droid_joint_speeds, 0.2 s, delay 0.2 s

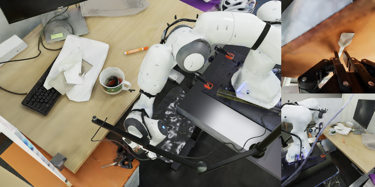R joints 39 81 22 -82 -156 156 134, 314 587 -141, 37 51 -77, -81 59 0, 19. Camera -9 835 1183, 30 -41 -86, -81 -59 0

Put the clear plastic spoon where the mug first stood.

[0.01, -0.70, -0.24, -0.74, 0.82, 0.15, -0.38, 1.00]
